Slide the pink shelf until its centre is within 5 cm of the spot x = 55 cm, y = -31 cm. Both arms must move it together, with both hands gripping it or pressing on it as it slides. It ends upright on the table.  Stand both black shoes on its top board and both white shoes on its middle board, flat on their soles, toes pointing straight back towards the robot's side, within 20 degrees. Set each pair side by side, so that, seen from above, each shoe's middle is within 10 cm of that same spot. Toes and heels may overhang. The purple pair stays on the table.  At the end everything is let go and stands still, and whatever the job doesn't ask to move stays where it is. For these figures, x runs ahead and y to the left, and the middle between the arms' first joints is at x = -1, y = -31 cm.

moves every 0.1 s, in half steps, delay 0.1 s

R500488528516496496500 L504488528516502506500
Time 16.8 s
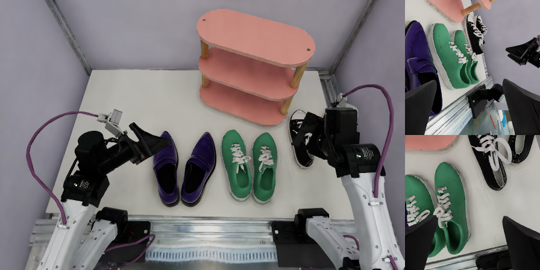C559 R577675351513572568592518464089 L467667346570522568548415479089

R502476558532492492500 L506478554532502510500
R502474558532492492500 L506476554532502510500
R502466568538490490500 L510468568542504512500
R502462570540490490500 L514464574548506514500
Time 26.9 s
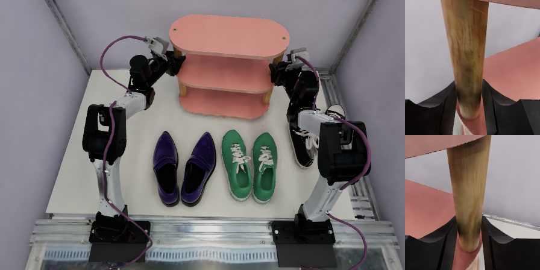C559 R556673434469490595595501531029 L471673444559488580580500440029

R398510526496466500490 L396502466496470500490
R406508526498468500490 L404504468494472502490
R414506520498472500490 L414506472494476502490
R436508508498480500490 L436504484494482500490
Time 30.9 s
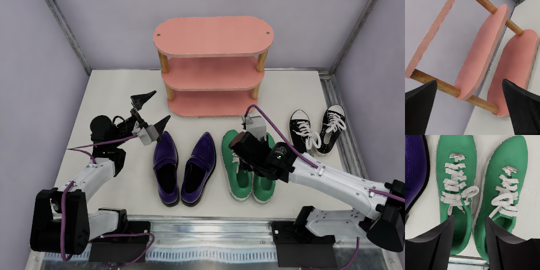C559 R533697344499577564599494508040 L466666378585490551536583457088

R502516428480514476500 L524542438506516526500
R502512438484510478500 L528534426512518530500
R508510450488510478500 L530538418514520534500
R514506466492508480500 L534540408518522540500
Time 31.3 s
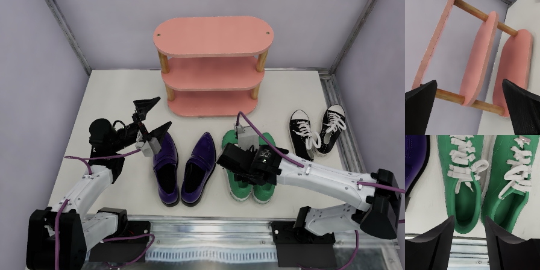C559 R529698336503581558599490508040 L469664369589495545523591465088

R516504478496506482500 L534542404520524542500
R522504490498508484500 L532544408520524544500
R524502492500506486500 L530540412522524544500
R520502494500504486500 L528528414524524544500
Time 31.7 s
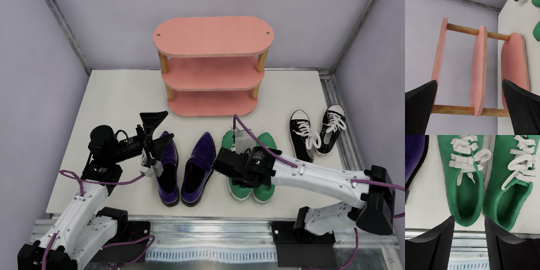C559 R529699334505582556599489507040 L474665355594505534502598480088

R520502494500504486500 L524522418526522542500
R520502494500504486500 L514526442518514532500
R520502494500504486500 L510526452514510528500
R520502494500502486500 L508526460510506526500
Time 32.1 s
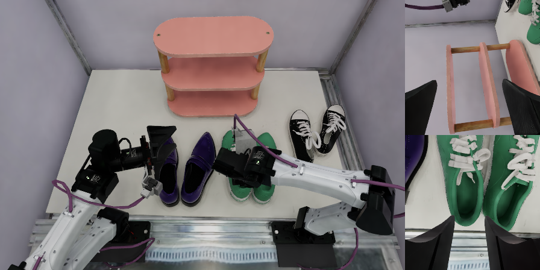C559 R529699334505582556599489507040 L478664344596516525485599497088

R520502496500502486500 L510512460512508522500
R520502496500502486500 L506504464512506518500
R520502496500502486500 L502506474508504514500
R520502496500502486500 L502510478504504512500
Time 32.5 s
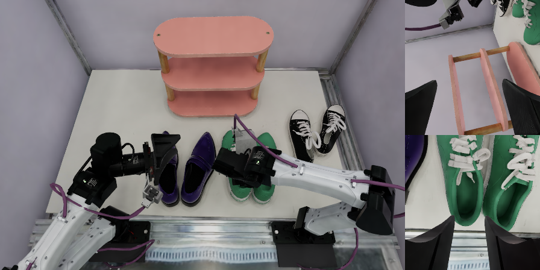C559 R529699334505582556599489507040 L480663339595520522478597505088

R520502496500502486500 L504506480504504510500
R518502496502502488500 L504502480504504508500
R514500498502502490500 L504500480504504506500
R510498500504502494500 L500500484502502506500
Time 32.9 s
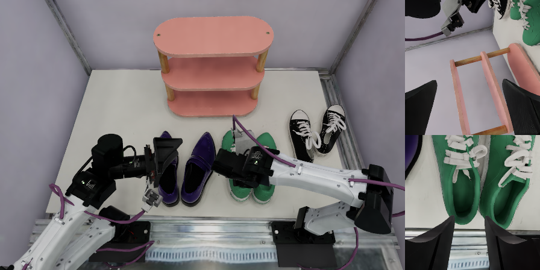C559 R530699333509583555599485507040 L481663337595522520476597509088

R508496504504502496500 L500500486
R506496504 L500500488500502504500
R506496506 L500502490
R506496506 L498504494
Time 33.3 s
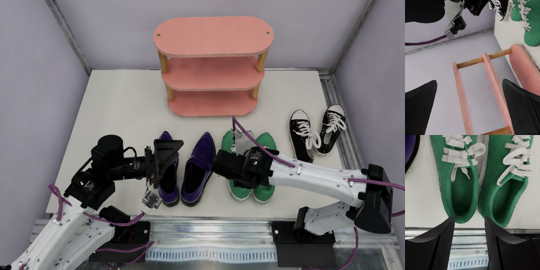C559 R530700333509583555599484507040 L482662336595523519475596511088

R506496506 L498504494
R504496506 L498504494
R504496506 L498504494
R504496504 L498504494
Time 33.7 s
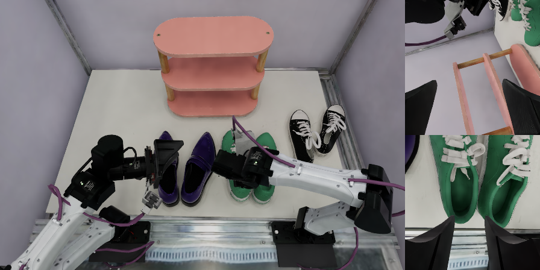C559 R531699333510583555598484507040 L482662336595523519475596511088

R504498504 L498504494
R504498504 L498504494
R504498504 L498502496
R504498504
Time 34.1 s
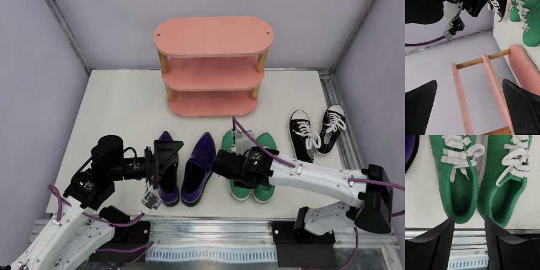C559 R531699333510583555598484507040 L482663335595524519474596510088

R504498504
R504498502
R502500502
hold
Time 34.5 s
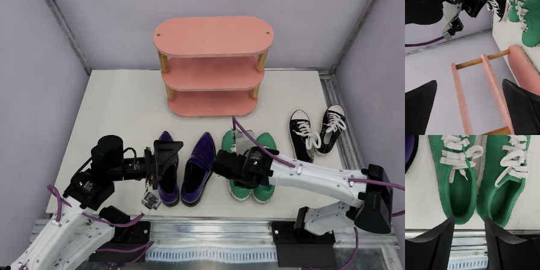C559 R531699334510582556598483506040 L482663335595524519474596510088

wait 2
R494512508502496504500
R486524518504490506500
R490548528504488508500
R500570534504488506500
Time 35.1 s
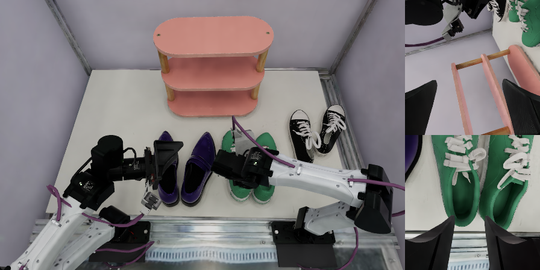C559 R529701335508581558599485508040 L481663335595524519474596510088

R506584538502490506500
R500586538502492508500
R500584532500492506500
R502584526498494504500
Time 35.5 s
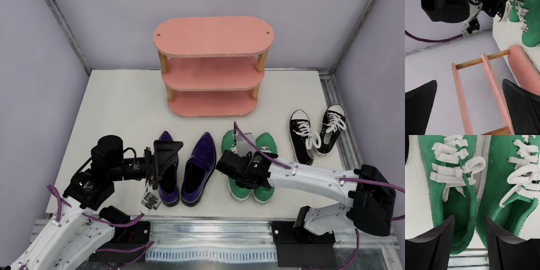C559 R533713340508580559598484508040 L481663335595524519474596510088

R504574516494494500500
R508562508492496500500
R502540502494494502500
R504528496494494502500
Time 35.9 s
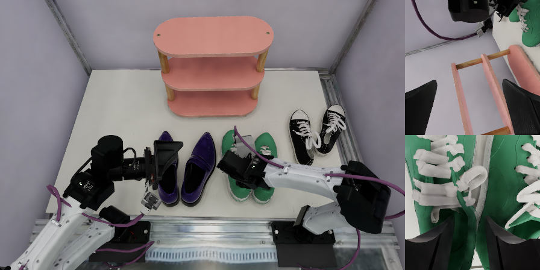C559 R535721343510580559598482508039 L481663335595524519474596510088

R506524492492494502460
R510524492492494502460
R516522492492496500475
R520518492494500498489
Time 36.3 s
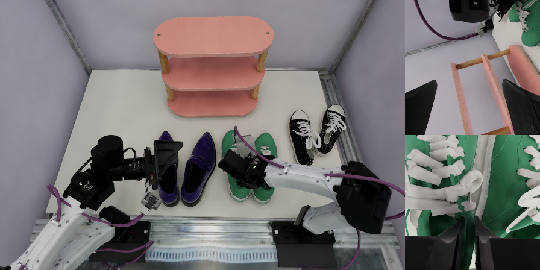C559 R535721343508580559598483509011 L481663335595524519474596510088

R524498496502502496489
R528476502510504496489
R518448506518498498490
R510422514524494502490
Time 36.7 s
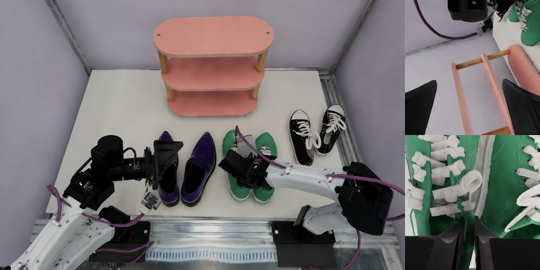C559 R536719342509580559598483509010 L481663335595524519474596510088

R496412522528492504490
R474398534530480510490
R456388544532470512490
R452398544530468514490
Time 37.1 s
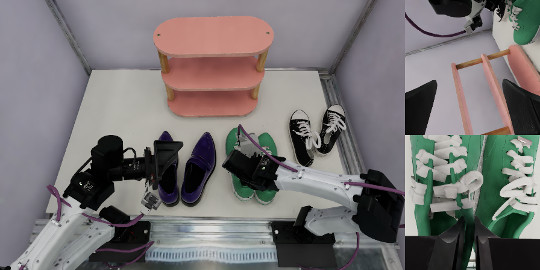C559 R536711343504577564597482516010 L481663335595524519474596510088

R448398546526460516490
R444400546524452516490
R440396548522444518490
R436392550522438522490
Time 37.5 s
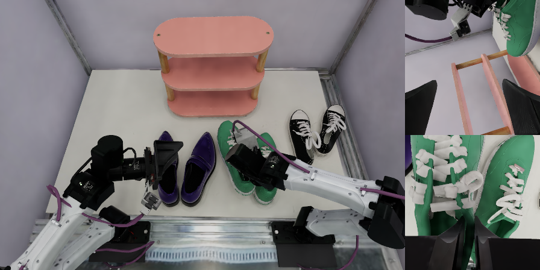C559 R533703345492575566592480534010 L481663335595524519474596510088

R440390548524434524490
R440392542526432524490
R446396536526428524490
R448398534528428524490
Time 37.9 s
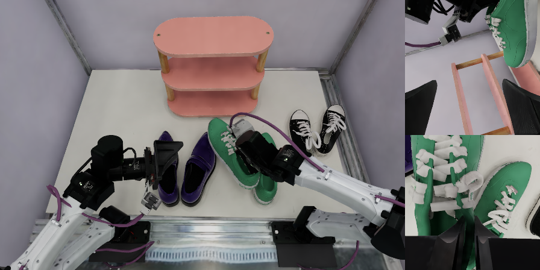C559 R533696347476575561580480556010 L481663335595524519474596510088

R454402532530426524490
R458402528532424524490
R462406524532422524490
R468410518532420522490
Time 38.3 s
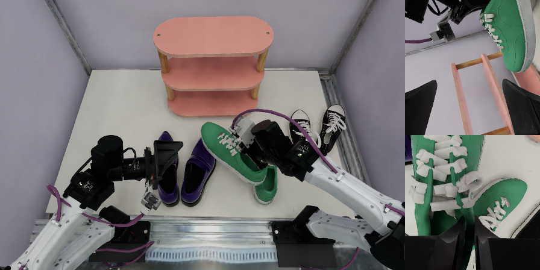C559 R535692349460575553563480575010 L481663335595524519474596510088

R474416514530420520490
R476422510528418520490
R476422508528416520490
R474424508526414520490
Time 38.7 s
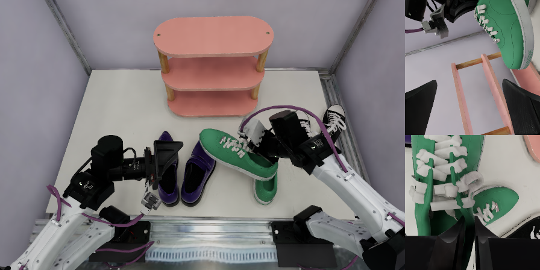C559 R541689350448575541538478590010 L481663335595524519474596510088

R468426510524414522490
R464428508522414524490
R460426508520416526490
R456422508518416528490
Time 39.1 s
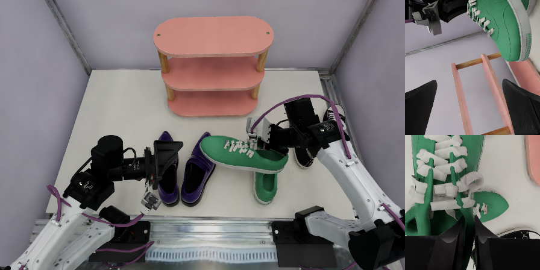C559 R543686352440576526513477596010 L481663335595524519474596510088

R452420510518424530490
R450426510514434532490
R452432504512446532490
R454440496510458534490
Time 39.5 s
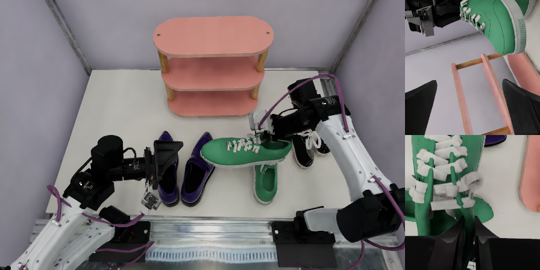C559 R543680356436576510486476596010 L481663335595524519474596510088

R454444496508468534490
R456448496506476534490
R454446502506480534490
R454446506506482536490
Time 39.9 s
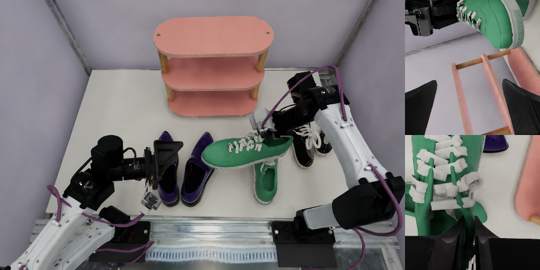C559 R543679357436576505477475594010 L481663335595524519474596510088

R456448504506484536490
R458450502504486536490
R458450502504488536490
R458452498504490536490
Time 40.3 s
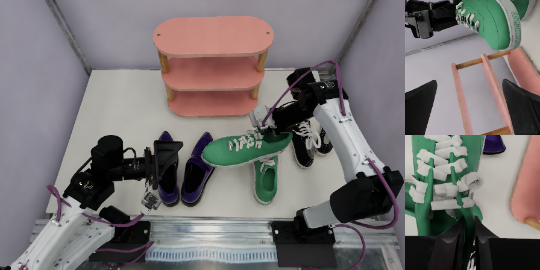C559 R542678359435576504474474593010 L481663335595524519474596510088

R458454496504490536490
R458454494502490536490
R458454494502490536490
R458454494502492536490
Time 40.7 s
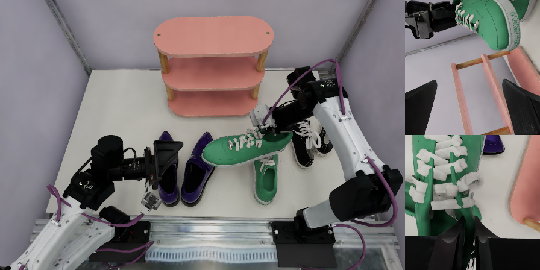C559 R542677359435576503474474593010 L481663335595524519474596510088

R458456494502492536490
R458456494504492534490
R458456494504492534490
R458456494504492534490
R458456494502492534490
R458456494502492534490
R460456494504492534490
R460460494502492534490
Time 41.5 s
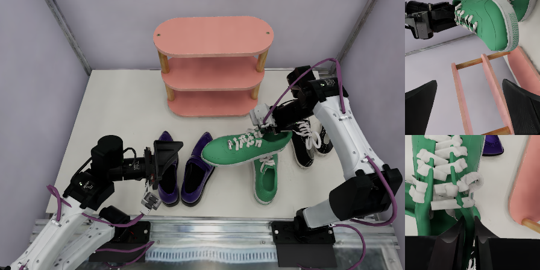C559 R542677360434575503474473593010 L481663335595524519474596510088

R462462492502492532490
R462462492502494532490
R462462492502494532490
R462462492502494532490
R464462492502494532490
R462462492502494532490
R462462492502494532490
R462462492502494532490
R462462492502494532490
R462462492502494532490
